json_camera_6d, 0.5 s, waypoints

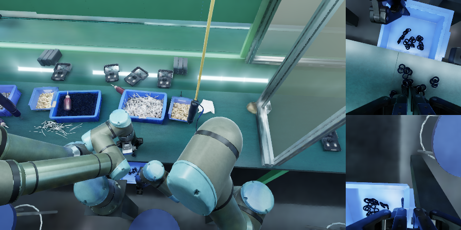R -178 345 1025, -35 44 83, -5 87 -49, 7. L -209 171 1044, -2 52 85, -99 13 -10, 6. Camera 1002, 1 -51 -86
{"right": {"position": [-0.178, 0.345, 1.025], "rotation": [0.934, 0.212, 0.287, -0.049, 0.872, -0.486], "gripper": 0.007}, "left": {"position": [-0.209, 0.171, 1.044], "rotation": [0.163, 0.845, -0.510, -0.986, 0.132, -0.098], "gripper": 0.006}}

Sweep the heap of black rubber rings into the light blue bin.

{"right": {"position": [-0.178, 0.345, 1.025], "rotation": [0.934, 0.213, 0.288, -0.049, 0.872, -0.486], "gripper": 0.000}, "left": {"position": [-0.205, 0.200, 1.027], "rotation": [0.163, 0.845, -0.510, -0.986, 0.130, -0.099], "gripper": 0.007}}
